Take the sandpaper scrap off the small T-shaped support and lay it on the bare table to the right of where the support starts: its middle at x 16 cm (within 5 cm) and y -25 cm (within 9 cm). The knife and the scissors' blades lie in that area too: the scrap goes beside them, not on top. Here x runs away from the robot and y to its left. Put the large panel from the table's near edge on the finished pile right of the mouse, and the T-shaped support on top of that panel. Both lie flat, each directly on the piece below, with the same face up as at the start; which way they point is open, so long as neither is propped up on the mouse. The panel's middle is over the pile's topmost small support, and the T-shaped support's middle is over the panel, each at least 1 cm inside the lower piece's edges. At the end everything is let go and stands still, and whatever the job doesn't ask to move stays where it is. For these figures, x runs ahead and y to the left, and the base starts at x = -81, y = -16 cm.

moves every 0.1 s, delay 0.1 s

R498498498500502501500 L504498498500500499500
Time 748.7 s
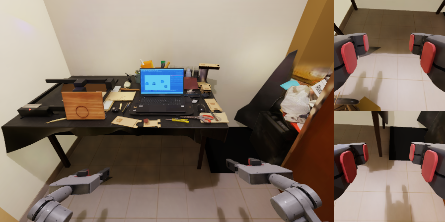C534 R601690396501564577600497501106e610637246 L392708396497565576600502501106e388639243 E500534

R499494498500506503500 L509494498499499498500
R498494497500508504500e501499502 L510493497499499497500
R497493496500508504500e503499502 L512494496499499497500
R497492496500507504500 L512492497499499497500
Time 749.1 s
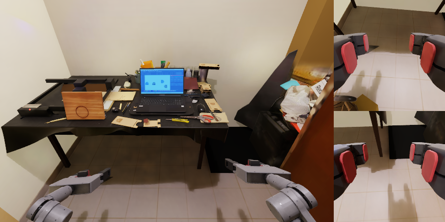C534 R598688394505565576600501493106e607637246 L395706394499565576600499503106e389639242 E500534

R498493496500507503500 L512493496499499497500
R498494496500507503500 L512493496499499497500
R498494497500507503500 L512493496499499497500
R498494497501507503500 L512492496499499497500
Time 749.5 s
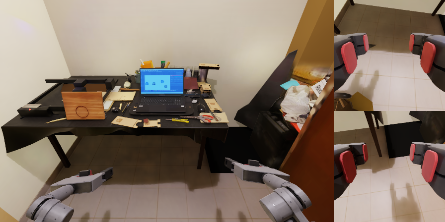C534 R597686392509566575598506483106e603638246 L400704392501567575600495504106e391639242 E500534

R498494497501506503500e494500501 L512493496499499496500
R499494497500506503500e497499504 L512493496499499496500
R499495498500505503500 L510494497
R499495498500505503500 L509494497499500498500
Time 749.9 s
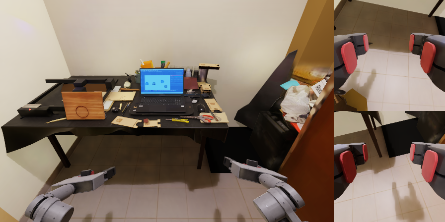C534 R595684391512566574596510475106e599638247 L405701390504567574599490505106e393640241 E500534

R498494497500506503500 L511493496499499497500
R498493497500507503500e498499506 L512492497499499497500
R498494497500507503500e502499507 L513492497499499497500e499500503
R499494497501506503500 L512492496499499496500e497500502
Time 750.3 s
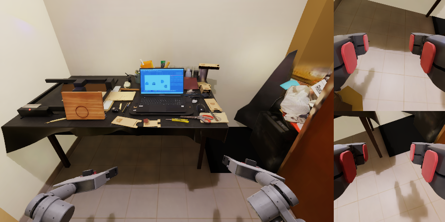C534 R592682389515567573593515467106e596637249 L409699387506569572599485506106e395640241 E500534

R500495498501505502500 L509493497
R499495498500505503500 L510494497499499498500
R498495496500506503500e501498509 L511493496499499497500
R498494497500507503500e504498511 L512492496499499496500e499500502
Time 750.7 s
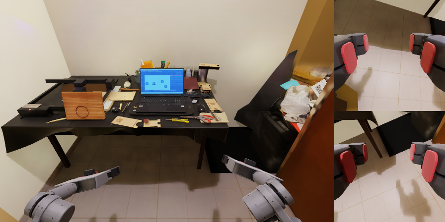C534 R591680387518568572590518460106e594637251 L413697386508569572598481507106e395640242 E500534

R499493497500507503500 L512492496499499496500e497500503
R498493497500506503500 L512493496499499497500
R498495498500505503500 L510494497
R499495498501505503500e505498510 L510494497499500497500
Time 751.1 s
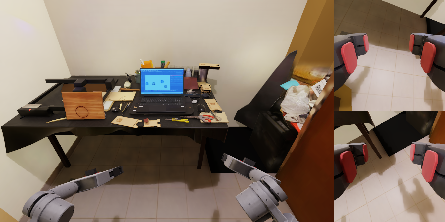C534 R589679386520569570586522453106e593636254 L418694384510570571597477509106e395640242 E500534

R498494497501506503500e507497512 L511492496499499496500e497500504
R499494497500507503500 L512493495499499497500
R498494497500507503500 L511492496499499497500
R497494497500506503500 L511492496499499497500
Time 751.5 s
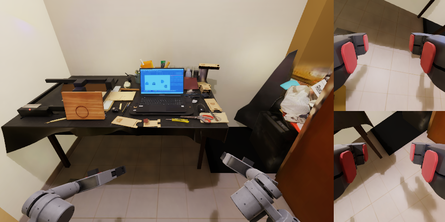C534 R587677384523570568580525446106e592635258 L423692382513570570595472510106e396640243 E500534

R499495498500505503500e505496512 L510494497499499498500
R499494498500505503500e508496514 L510494497499499497500e496500505
R499494497500506503500 L511492497499499497500e494500505
R498494497501507503500 L511491497499499497500
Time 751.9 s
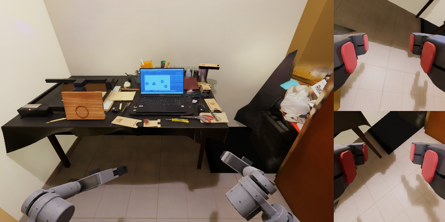C534 R586675383525571565575528440106e591633262 L427690380515571569594468512106e397640243 E500534

R497494498501507503500e499495512 L511492496499499497500
R497494497500506503500e503494515 L512492496499499497500
R497494498500505503500 L509493497499499497500e497500504
R499495498500505503500 L509494497499499497500e493497502
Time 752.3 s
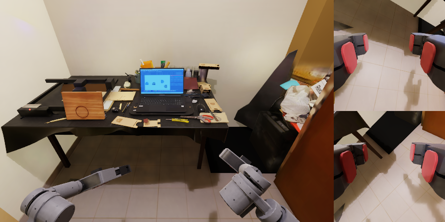C534 R584673381528572563569531434106e589631266 L432687378518571568592464513106e398639244 E500534

R498494497501506503500 L511493496499499497500
R497493497501507503500e503487510 L512491496499499497500
R497493497500507503500e506485513 L511491496499499497500
R498493497500506503500 L511491496499499497500e497491498
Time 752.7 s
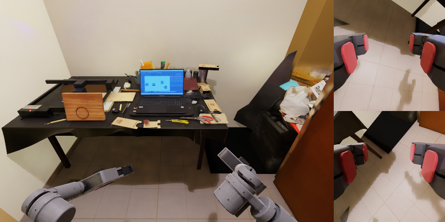C535 R581677377529574561561534429106e588632266 L436690374520572567590460515106e397642242 E500534

R499494498500505503500 L509493497500499497500e493493500
R498494498500505503500 L509492497500499497500
R497493497501506503500e502487510 L511492496499499497500
R497492497501507503500e504486512 L511491496499499497500
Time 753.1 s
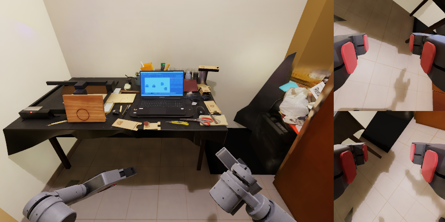C534 R580676373530575559555537425106e589630265 L442689367522571566588456518106e399641235 E500534

R498493498500506503500 L511491496499499497500
R497493497500506504500 L512491496499499497500e496492502
R497494498500505503500 L510493498e493494503
R498494498500506503500e503488510 L509493497499500498500
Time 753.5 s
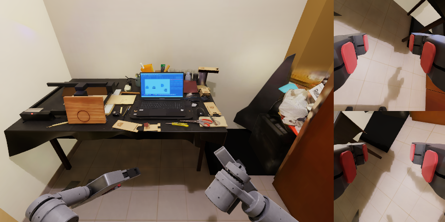C533 R579673380532576556547538421106e587623277 L447686375526571565586452518106e398637246 E500534

R497494498501506503500e504486512 L510492497499499497500
R497493497501506503500 L512490496499499496500
R497494497500507503500 L512491496499499496500
R497493497500507503500 L511491496499499497500
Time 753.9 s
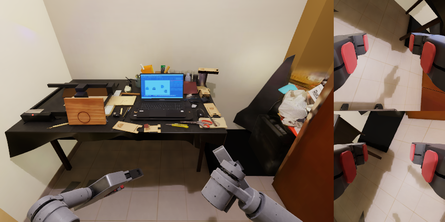C534 R580674375534578553539540417106e590621277 L454686370528571564583449520106e401637241 E500534

R497494498501505503500e504488510 L508493497500499498500e495494501
R498494498500505503500e506488512 L509492497500499497500e493494502
R498494497500506503500 L511492497499499497500
R496492498501506504500 L511491496499499497500
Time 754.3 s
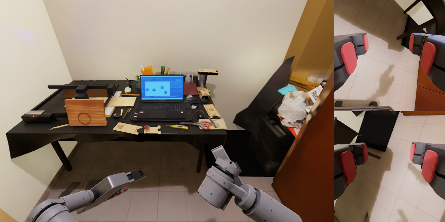C534 R578677372534579550530541414106e588621279 L458688367531570564581445522106e399639240 E500534

R496493498500506504500e500487508 L512491496499499497500
R497493497500507503500e501485511 L512491496499499497500
R498494499501505502500 L508493498499499497500
R498494498500505503500 L509493497
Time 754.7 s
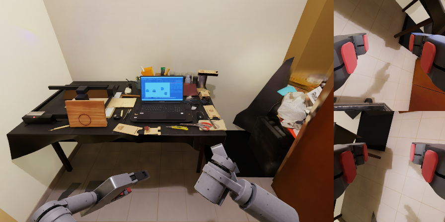C534 R575675372534581548521543412106e586617283 L461686366533570563578442524106e399637240 E500534

R497494497500506503500 L511492496499499497500e496494501
R496493497501507504500e501486509 L511491497499499496500e496493501
R496493498501507504500e503486511 L511491496499499497500
R497494498500506503500 L511491496499499497500
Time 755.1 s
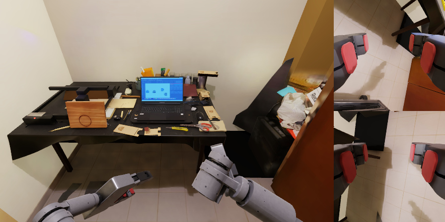C534 R574678370534583544512543410106e585618285 L467688365535570562575439526106e398639241 E500534

R497494498500505503500 L509492498
R497494498500505503500 L509493497500499497500
R497494498500506503500e501490511 L510492497499499497500e445491537
R496493497501507503500e502490513 L511492496499499497500e431488553
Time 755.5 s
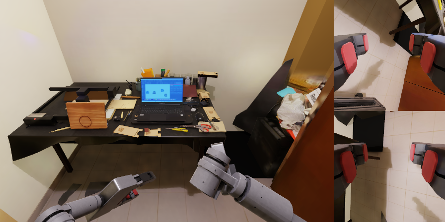C534 R572678369534585541503543410106e584616287 L472687362539569561571435528106e395639243 E500534

R496494497500506503500 L508493497500500498500e457489539
R496493497500506503500 L509491498500499497500
R497494498501505503500 L509493497
R497495498501505503500e503493511 L509491499499499498500e484491527
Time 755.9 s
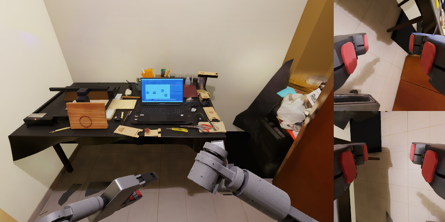C534 R568678369534586539495543410106e581614292 L474686362540568562569433528106e377636257 E500534

R497495497500506503500e503490513 L511491497499499497500e478487534
R496494498500507503500 L509491499500499497500
R495493498500507504500 L509491499500499497500
R495493497500506504500e501493509 L512491497499499497500e493493521
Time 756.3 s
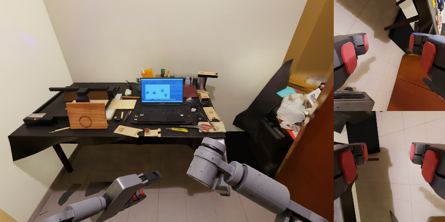C534 R566676367533587535485542410106e581611295 L477684360542567561565431531106e373633264 E500534

R497494498501505503500e504493510 L510492498e492492522
R496494498501505503500 L509490499500500497500
R497494498500506503500 L509491498500499496500
R497494498500506503500 L512491497500499497500
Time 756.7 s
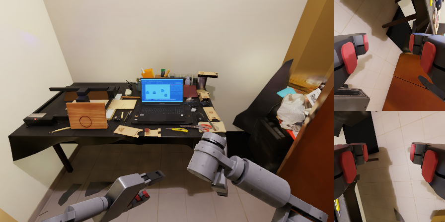C534 R565674366532589533477541412106e581608297 L482681358546566560561428532106e373632267 E500534

R495494497500506503500 L511492497500499497500
R496494497500507503500e503488508 L511491497499499497500
R496494498501505503500e507488509 L509492498499499498500
R497495498500505503500 L509492498500499497500
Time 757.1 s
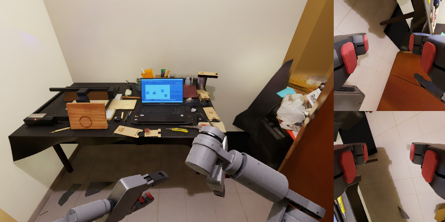C534 R562673364530590530468539414106e580605298 L487679356547565560558426534106e376633265 E500534

R496495498500506504500 L511491497500499497500
R495493497501506504500 L511491496499499497500
R496493497501507503500 L512491497499499497500
R496493498500507503500e502488507 L512491497499499497500
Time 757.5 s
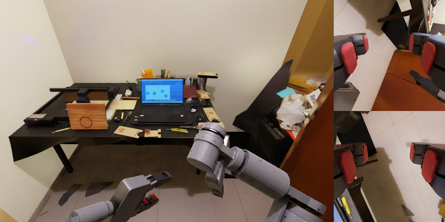C534 R561672362529592528459538417106e580603300 L492677354550564559554424536106e379635263 E500534

R496495498500505503500e505489508 L509492498500499497500
R496495498500505503500 L509492498500499497500
R496494498500506503500 L510491497499499497500
R497494498500506503500 L510491497499499497500
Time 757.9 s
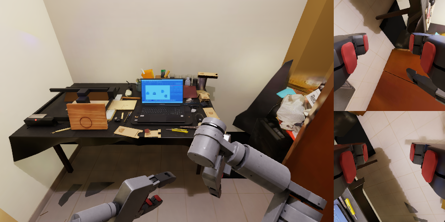C534 R559671361527593525452536420106e580601302 L496676352552562559551422538106e382637260 E500534

R496494498501505503500 L510492498500499497500
R497495498501505503500e505493506 L509493498500499498500e510504494
R497495499500505503500e506491507 L508493498500499498500
R497496499500504502500 L506493499500499498500
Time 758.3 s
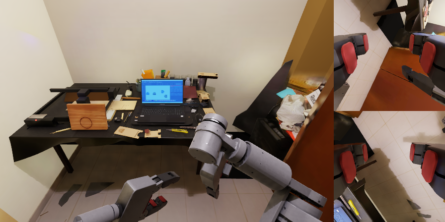C534 R560666356525594523446533423106e583596300 L503670348554560559546421539106e389635255 E500534

R497496499501504502500 L505494500
R498496499500504502500 L506495500500499498500
R498496499500504502500e504493505 L505495499
R497495500501504502500e505493506 L504496499
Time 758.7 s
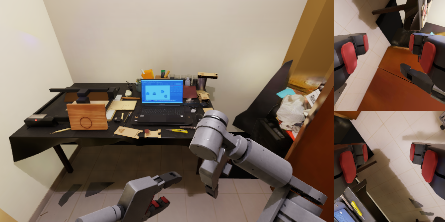C534 R559665355524595521441532426106e583595301 L505669346555560559544420540106e391635253 E500534

R498496500500504502500 L504495500500500499500
R498496500500503502500 L504495500
R498496500501503501500 L504496500500499499500
R499497500501503501500 L503496501
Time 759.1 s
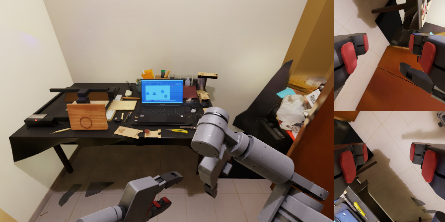C534 R559664355523595521437531429106e584593302 L506668346555559559543419541106e393636252 E500534

R499497500500503502500e505495504 L503495501500500499500
R498497500500503502500e506494505 L503495501
R499497500 L502496500
R498497501501502501500 L502496500500499499500
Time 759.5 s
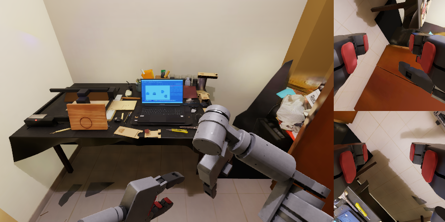C534 R558664354522596520435529430106e585592303 L508668345556559558542419541106e394636250 E500534

R499497500501503501500 L503496501e508502493
R498497500500503502500 L503496501e509502493
R498497500500503502500e504494504 L503496500500500499500
R498496501501503501500e504494504 L503496500
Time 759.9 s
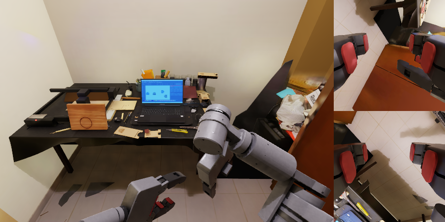C534 R557663353520596519432528432106e585592303 L509667345557558558541419542106e396637249 E500534

R500497501 L502496501
R499498501 L501496502
R499498501 L500497502e505501497
R500498502 L499498502e504501496
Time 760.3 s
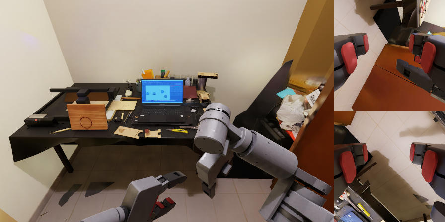C534 R557663353521596519431528433106e585590304 L510667344557558558541419542106e397637248 E500534

R500499502 L500498501
R500499502 L500497502
L500498501
hold
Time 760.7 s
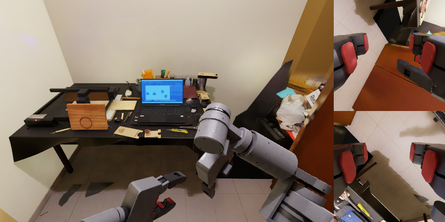C534 R557663353521596519431528433106e585590304 L510666344557558558541419542106e398637248 E500534

B505501504
B510502508
B515502511
B518503512
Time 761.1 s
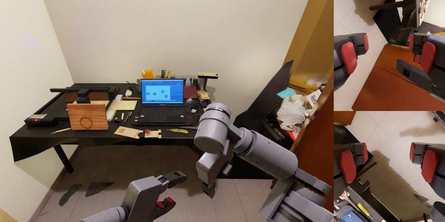C534 R556663354521596519431528433106e585590305 L509666346557558559540418542106e397637248 E500534

B519504513
B519504514
B519504514
B520504514
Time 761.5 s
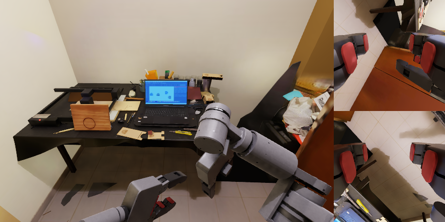C534 R550667355521596519431528433106e579595306 L504671347557558559540418542106e392641250 E500534

B520504514
B520504515
B520504515
B520504515
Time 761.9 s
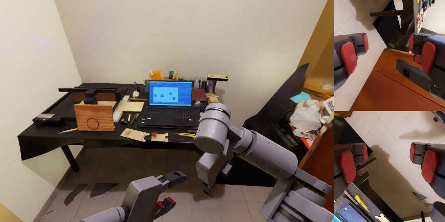C534 R553663354521596519431528433106e582590305 L507666346557558559540418542106e395637249 E500534

B519504515
B519504514
B519504514
B520504514
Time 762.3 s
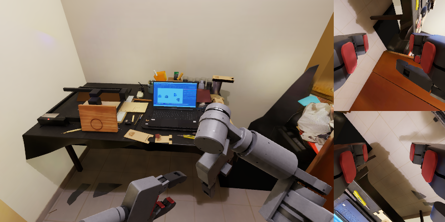C533 R549662354521596519431528433106e578590305 L502666345557558559540418542106e390637248 E500534

B520504515
B520504514
B520504515
B520504515
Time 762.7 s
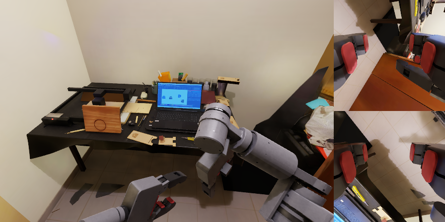C534 R553665356521596519431528433106e582593307 L507668347557558559540418542106e395639250 E500534

B520504515
B520504515
B519504514
B519504514
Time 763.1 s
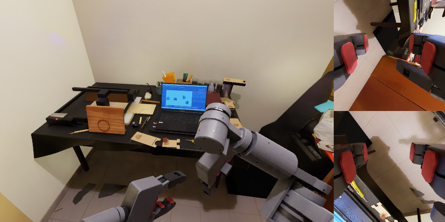C534 R550661356521596519431528434106e579588307 L504664348557558558541418541106e391635252 E500534

B519504514
B520504514
B520504515
B520504515
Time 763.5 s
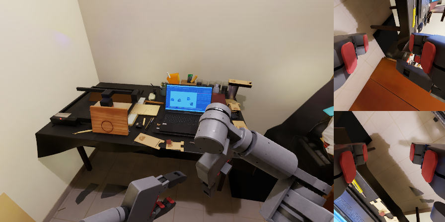C534 R554661358521596519431528434106e583588309 L508664350557558558541418541106e395635253 E500534

B520504514
B520504515
B520504515
B520504514
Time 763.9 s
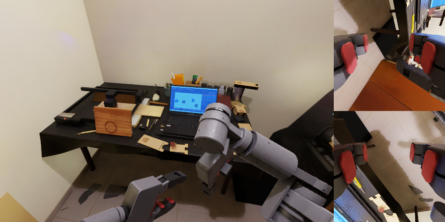C535 R550664353521596519431528434106e579592303 L504668345557558558541418541106e391639248 E500534

B520504514
B520504514
B520504514
B519504514
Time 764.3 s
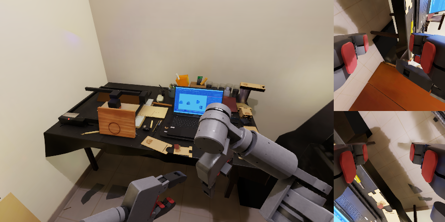C534 R555663357521596519431528434106e583590307 L508666349557558558541418541106e395637252 E500534

B519504514
B519504515
B520504515
B520504515
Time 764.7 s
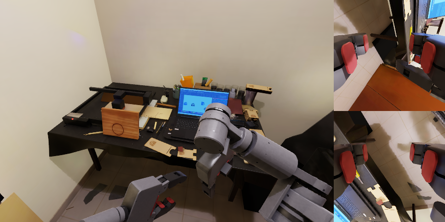C534 R554664354521596519430528434106e582592304 L507668346557558558541418541106e394639250 E500534

B520504514
B520504514
B520504515
B520504515
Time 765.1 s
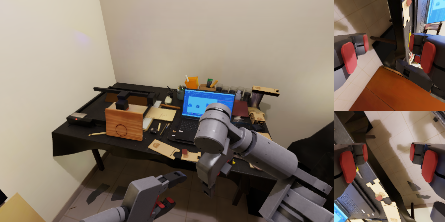C534 R555666354521596519431528433106e583594304 L508670345557558558540418541106e396641248 E500534

B520504515
B520504514
B520504514
B520504514
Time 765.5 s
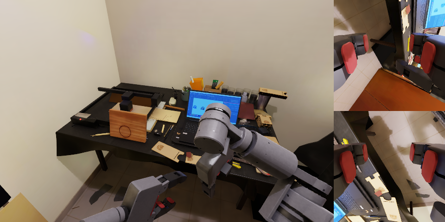C534 R548667353521596519431528433106e577595304 L502670345556558559540418542106e390641247 E500534

B520504514
B520504515
B520504515
B520504515
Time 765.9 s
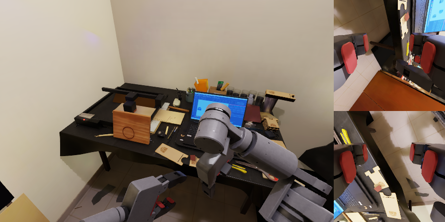C534 R552664353521596519430528434106e581592303 L506667345557558558541418541106e392638249 E500534

B520504515
B520504514
B520503514
B520503514
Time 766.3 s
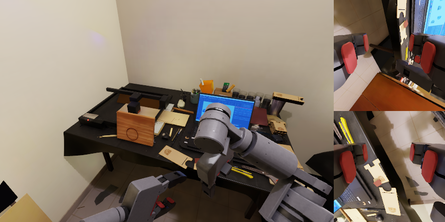C533 R555666355521596519431528433106e584593306 L509669347557558558540418541106e396640250 E500534

B520503514
B520504515
B520504515
B520504515
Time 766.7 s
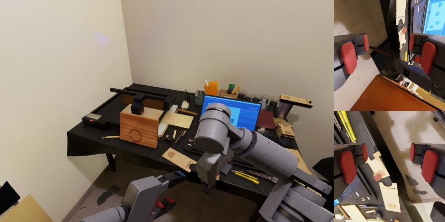C534 R552664354521596519431528433106e581592305 L506667346557558558540418541106e394638249 E500534

B520504514
B520504514
B520504514
B520504515
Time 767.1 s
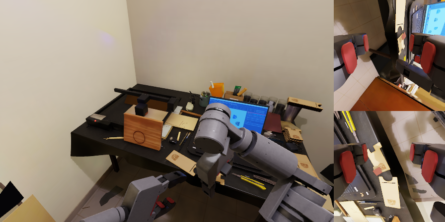C534 R557668356520596519432528432106e587595307 L511671347556558559540418542106e401642248 E500534

B520503515
B520503515
B520503515
B520504514
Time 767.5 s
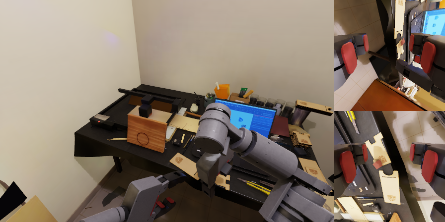C534 R555663355521596519431528433106e584591306 L509667347556558559540418542106e397638249 E500534

B520504514
B520504514
B520504514
B520503514
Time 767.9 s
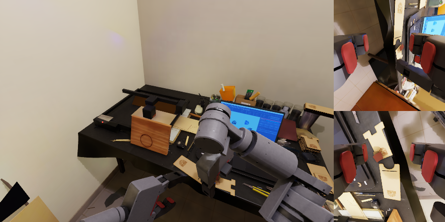C534 R552663351521596519430528434106e580591302 L505666344557558558541418541106e392637248 E500534

B520503515
B520503515
B520504515
B520504515
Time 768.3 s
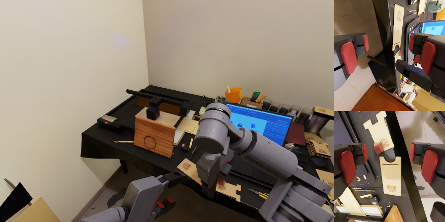C534 R553663355521596519432528433106e582590306 L507666346556558559540418542106e395637248 E500534

B520504515
B520504514
B520503514
B520503514
